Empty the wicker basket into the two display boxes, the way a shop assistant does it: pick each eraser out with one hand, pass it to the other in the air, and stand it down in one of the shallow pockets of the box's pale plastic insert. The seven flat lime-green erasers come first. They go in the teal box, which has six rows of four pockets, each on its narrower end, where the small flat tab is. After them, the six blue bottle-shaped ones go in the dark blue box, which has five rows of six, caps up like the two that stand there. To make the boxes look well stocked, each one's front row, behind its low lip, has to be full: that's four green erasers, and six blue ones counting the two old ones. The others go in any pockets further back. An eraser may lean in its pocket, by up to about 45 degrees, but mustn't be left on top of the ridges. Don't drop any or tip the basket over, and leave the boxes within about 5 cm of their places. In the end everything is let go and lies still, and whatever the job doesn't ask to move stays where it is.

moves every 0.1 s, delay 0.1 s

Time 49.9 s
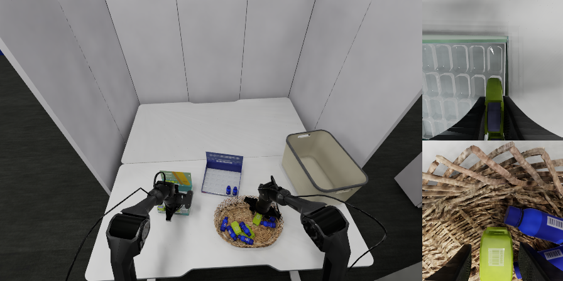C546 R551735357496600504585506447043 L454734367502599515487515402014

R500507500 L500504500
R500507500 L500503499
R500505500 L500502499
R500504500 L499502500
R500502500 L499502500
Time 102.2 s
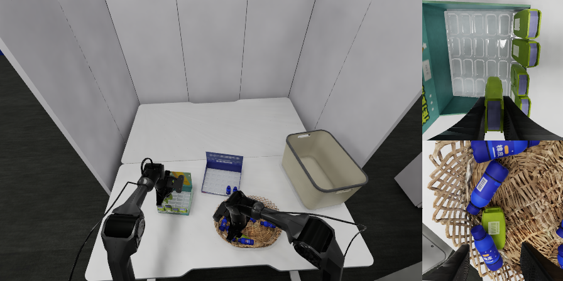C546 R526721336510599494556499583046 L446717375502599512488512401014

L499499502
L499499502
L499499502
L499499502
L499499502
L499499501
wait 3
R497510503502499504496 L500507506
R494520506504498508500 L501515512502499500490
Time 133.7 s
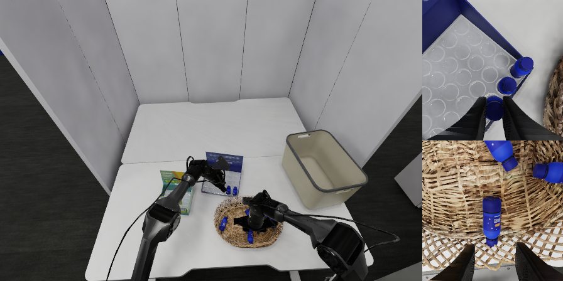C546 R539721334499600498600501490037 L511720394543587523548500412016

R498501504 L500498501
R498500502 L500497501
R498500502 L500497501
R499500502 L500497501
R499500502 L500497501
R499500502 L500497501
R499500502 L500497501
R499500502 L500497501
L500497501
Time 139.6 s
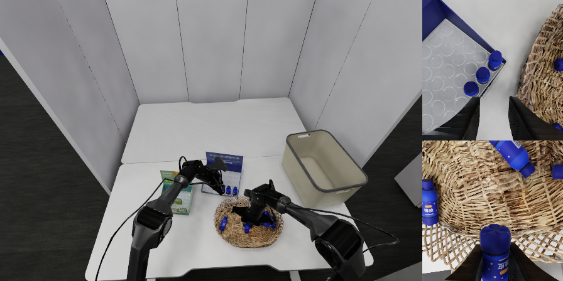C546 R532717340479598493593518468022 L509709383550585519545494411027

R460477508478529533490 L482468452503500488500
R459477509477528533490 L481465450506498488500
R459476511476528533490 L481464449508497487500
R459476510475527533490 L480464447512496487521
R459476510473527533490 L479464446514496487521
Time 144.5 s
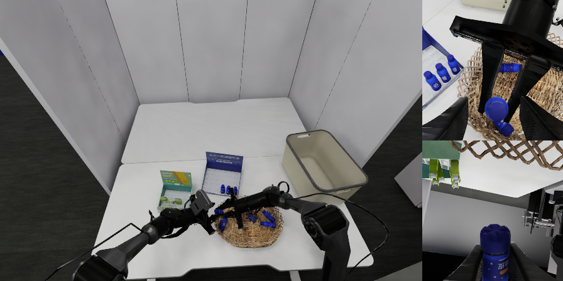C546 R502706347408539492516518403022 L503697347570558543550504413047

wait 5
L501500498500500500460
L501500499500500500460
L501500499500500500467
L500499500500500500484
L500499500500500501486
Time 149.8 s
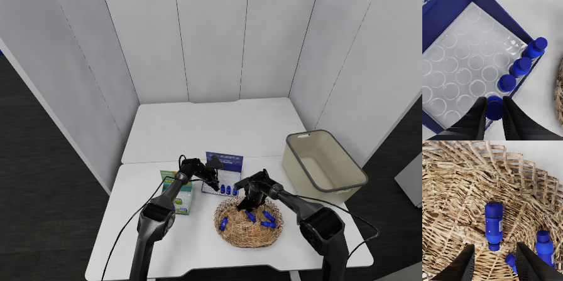C546 R541721360497600501589502546037 L503720396543587523548500412015

L501498502
L501498502
R500510500 L501505501
R500518500 L501513499
R499529500 L501519498
R499534500 L502520499
R499532501 L502515501
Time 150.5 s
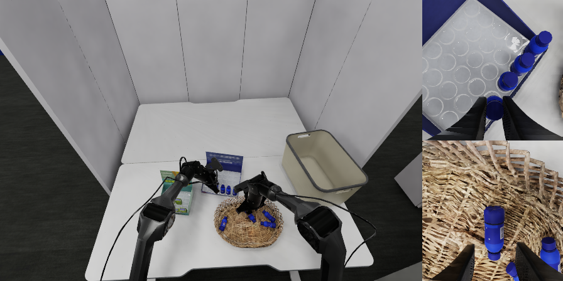C546 R541728359497600501588502547037 L503724395543587524547501412015

R500528502 L502511501
R500520502 L501507500
R500515502 L501505500
R500509501 L501505500
R500506501 L501505500
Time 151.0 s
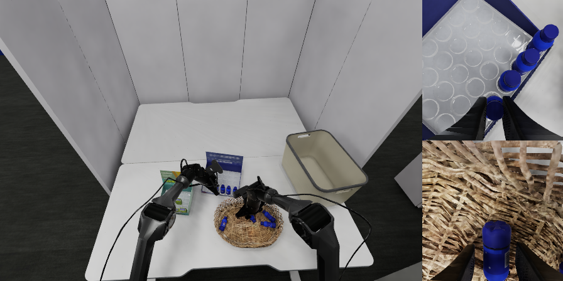C546 R541738359497600501588502547037 L503728395543587524547501412015

R501503501 L501507501
L501508501
L501508501
L501507501
L501505501
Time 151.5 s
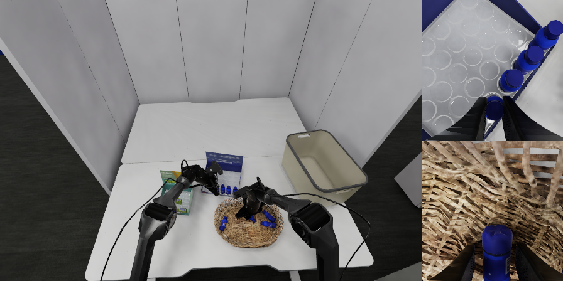C546 R541739360497600501588502547037 L503730396543587524547501412015

L501504501
L501503501
L501503501
L500503500
L500503500
L501503500
L500503500
L500503500
L500503500
L500503500
L500503500
L500503500
L500503500
L500503500
R500500500499500499462 L500502500499499500514
R500500500499500499462 L500502500499499500513
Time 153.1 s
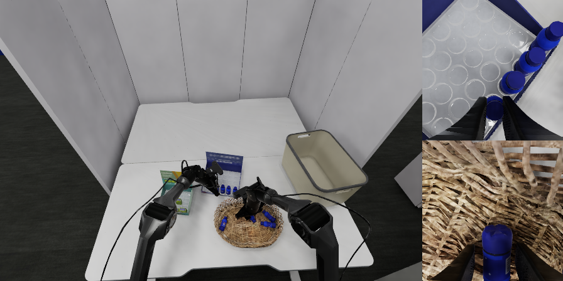C546 R541739359497600501588502547031 L504730396544587525547501412016

R500499500500500500476 L500502500499499500510
R499499501500500500478
R499499501500500500478 L500495501
R500499500499500500478 L500495501
R499489499 L500485501
R499478498 L500475501
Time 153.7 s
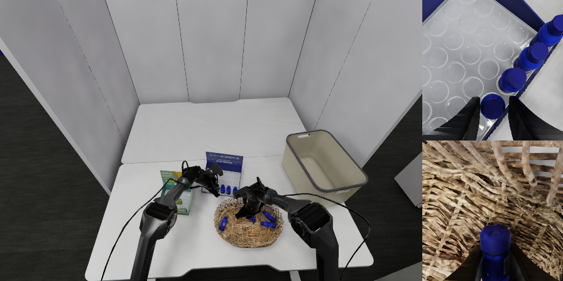C546 R541739359497600501588502547023 L504732396543587524548500412027

R498459497 L500456499
R496441497 L499440497
R487438495498509508490 L496439480500502497500
R478442492494519515490 L493445464498503495500
R471457490489528522490 L490458453498503493500
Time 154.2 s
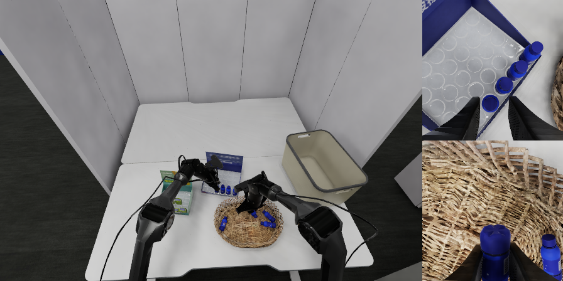C546 R540724359495600500590504543023 L504716394545586524548499412027

R468469489486533525490 L490467448499503492500
R467476491483534526490 L488471447501501491500
R466479491482534526490 L488469449504500490500
R467480490479533525490 L488467448507499489500
R467480490477533524490 L488466446510498489500
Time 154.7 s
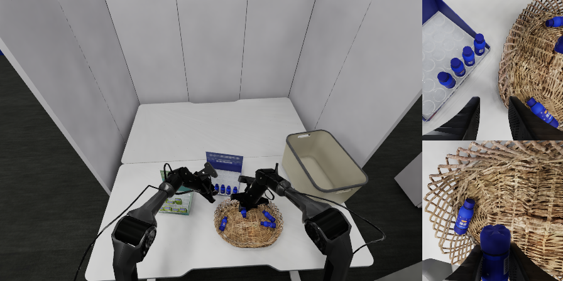C546 R529715355463592490593537495023 L500703371555580522546493411027

R467480491476532523490 L487465444512498489522
R467480491474531523490 L487464442514498489522
R467480492473530522490 L489468448515498490511
R467479494472530521490 L492473453515499491500
R467479494470529520490 L499486469512499493500
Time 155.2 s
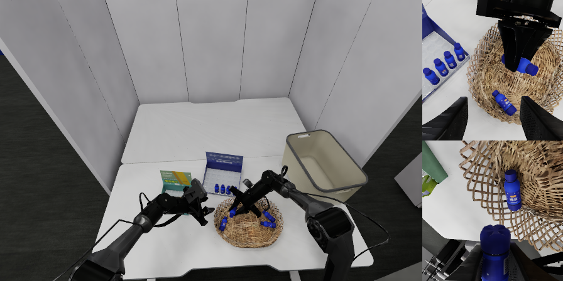C546 R517710350433573484566548443023 L495689348565567536548500412048

R468480494468528520490 L504496482509500495500
R471482495470525518490 L506502493505500498500
R474484496473522516490 L506504499503500499500
R479491497479516512490 L503502500
R483498498484511510490 L502501500
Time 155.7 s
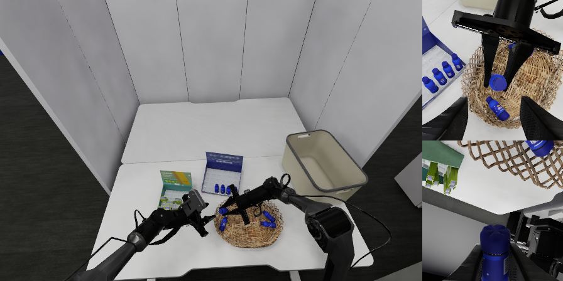C546 R507705348415551488530528409023 L497688342568560543549506413048

R488503498491505506490 L501502499
R492504498496502504490 L501503498
R495501498499500503490 L500503498
R496498498 L500503498
R496496498 L500503498
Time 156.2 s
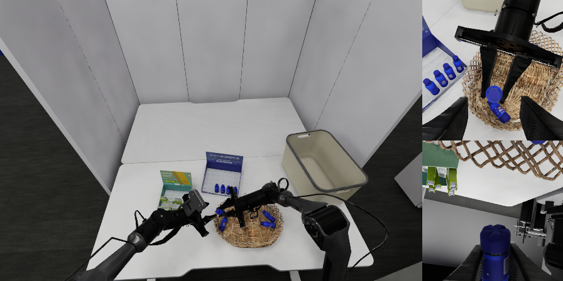C546 R504707347412546489522519404023 L497687342568559543549507413048

R496496498 L500502499
R496496498 L500502499
R496496498 L500502499
R497496498 L500502499
R497497498 L500502499
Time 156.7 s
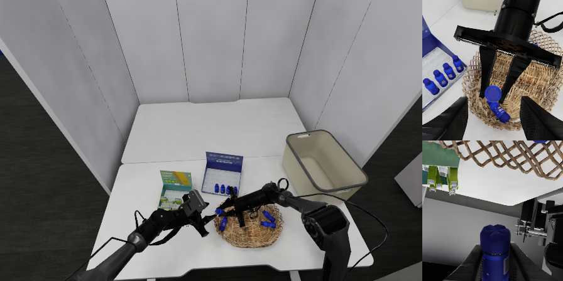C546 R504707348411545489521519404023 L497688342568559543549507413048

R497497498 L500502499
R497496498 L500502499
R497496498
R497496498
R497496498
R497496498
R497496498
R497496498 L506507503
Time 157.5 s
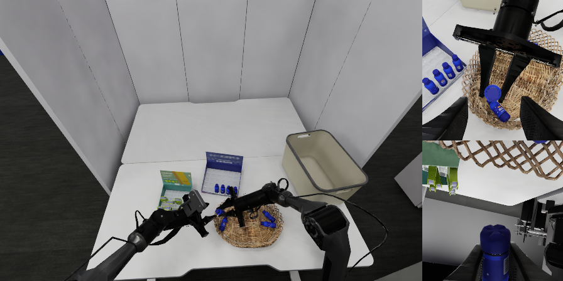C546 R504707348411545489521519404023 L497688342568559543549507413048

R498497498 L512514507
R498498498 L515519509
R499498499 L516519510
R499498499 L512515509
L510512507
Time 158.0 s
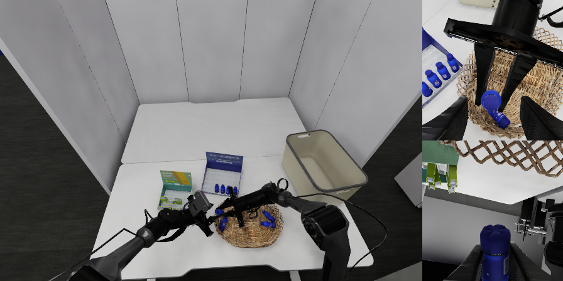C546 R503706347411544489521519404023 L501694345568560542548506413048

L507507505
L505504503501500501500
L503501501
L502499501
L502498501
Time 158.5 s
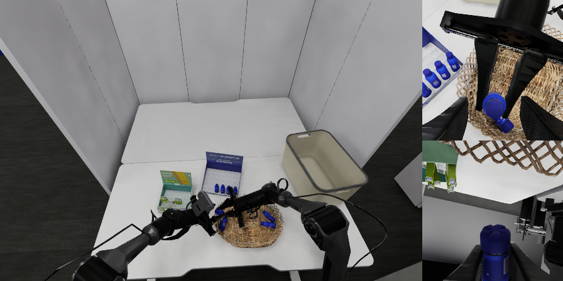C546 R503706347411544489522519404023 L503698346567560543549507413048

L501498501
L502497501
L502497501
L501497501
L501497501
L501497501
L501497501
L501497501
L501497501
L502497501
L502497501
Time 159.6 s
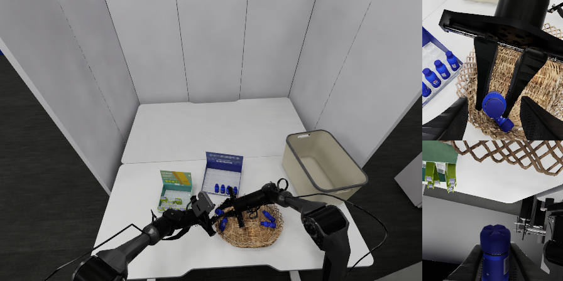C546 R503706347411544489522519404023 L503698346567561543549507413048

L502497501
L501497502
L501497502
L501497502
L501497501
L501497502
L501497502
L501497502
L502495502
L502493502
L501494501
L501495500
L501495500
L501495500
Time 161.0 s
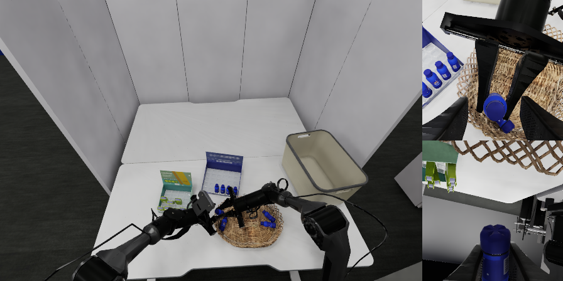C546 R503706347411544489522519404023 L503698347567561543549507413048

L501495500
L501496500
L501495500
L501495500
L501495500
L502495500
L502496500
L501496499
L501497499
L501497499
L501496499
L501496500
L500497500
L500497500
L500496500
L500496500
L500497500
L501496500501500500460
L501497500501500500460
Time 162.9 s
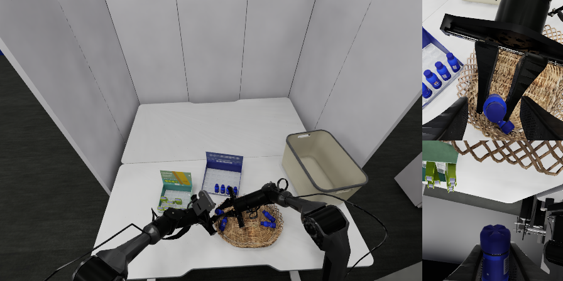C546 R503706347411544489522519404023 L503697347567561543549507413041

L500497500501500500466
L500496500501500500484
L500496500501500500486
L500496500501500500486
L500497500501500500486
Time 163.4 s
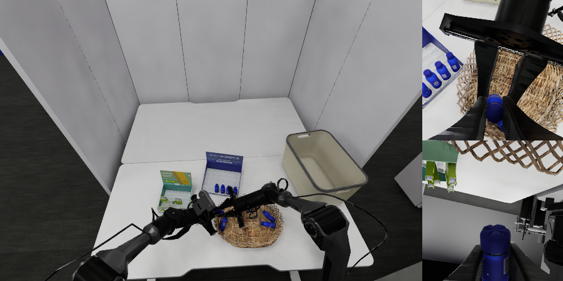C546 R503706347411544489522519404022 L503697347567561542549507413015

R500501500500500500517 L500497500
R500501500500501500517 L500497500
R500501500500501500514 L500497500
L500497500
L500497500
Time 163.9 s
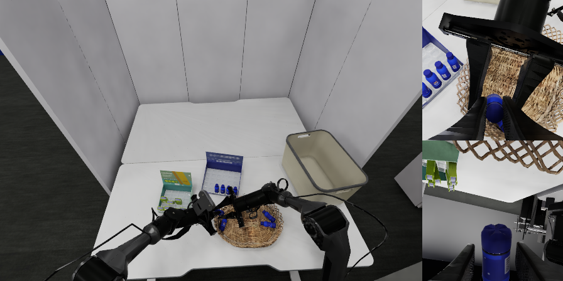C546 R503706347410543489521520404038 L503697347567561542549507413015

L501497500
R510498501 L497490498
R519494502 L494482495
R535486503501500497500 L478472492
R549481504502500496500 L464468490499501500490
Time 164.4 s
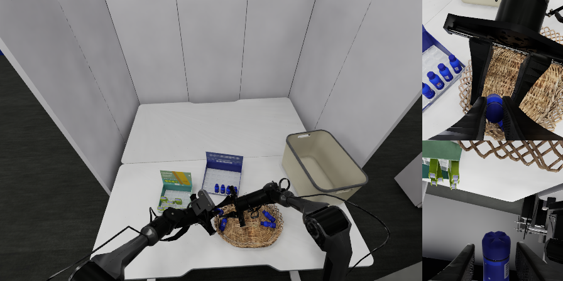C546 R505704348410543490521521404038 L502693346566561544549509413015

R545488500506492486500 L450476497496502501490
R536497496511485477500 L443486504492503502490
R518507494514480469500 L461503523486504505490
R507513493517479467500 L481514538482506507490
R497518493518480466500 L501525548480505510490
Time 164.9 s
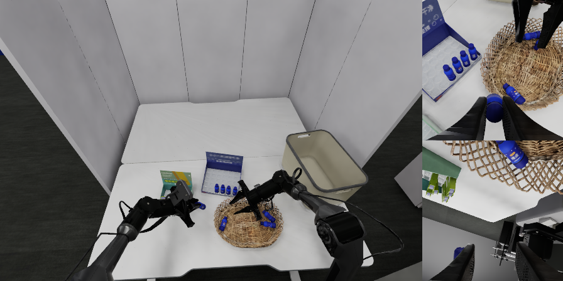C546 R518700348425564485541528413038 L484685350565565538548504412015

R494520494520480466500 L508531551481504511490
R492522498523482467500 L513532552484501512490
R492523501524483468500 L516531551487500513490
R491523502526483469500 L518530549490498513490
R490522504528483470500 L517530548493497513490
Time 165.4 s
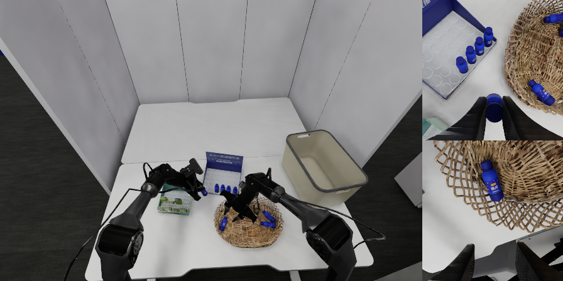C546 R514707343464593491576523439038 L489696374555581522546494411015

R490522506527485475500 L516530547495495512490
R491523508525486478500 L515529547497493512490
R494524511517491486500 L512533541499492510490
R497527511510496492500 L510536536500492508490
R500523510505499497500 L506537521500495505490
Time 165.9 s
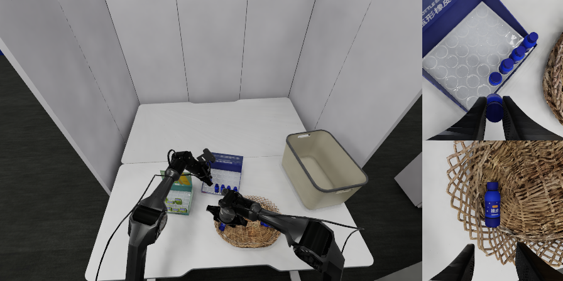C546 R510716342492599515592513463038 L495707394540589523553499415015

R501519508503500498500 L503535511500497503490
R502511507 L501526504
R502507506 L500520502
R503505506 L499513501
R503504505 L500509500
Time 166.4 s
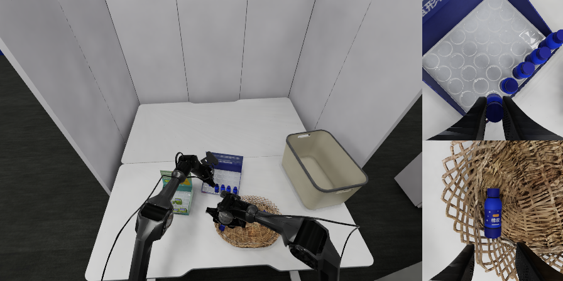C546 R510720343494598517593512464038 L496717398536590525556501417015

R503504505 L500507499
R502505505 L500507499
R503505505 L500507499
R503504505 L500507499
R503504505 L500506499
R502504505 L500506499
R502504505 L500506499
R503504505 L500506499
R503504505 L500506499
R502504505 L500506499
R502504505 L500505499
R503504505 L500503500
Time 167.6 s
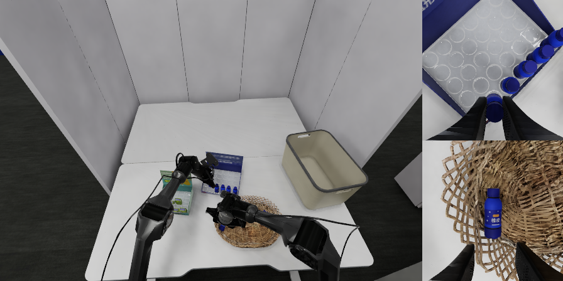C546 R510720344494598517593512464038 L496719398535590525556501417015

R503504505
R503504505
R502504505
R502504505
R502503504
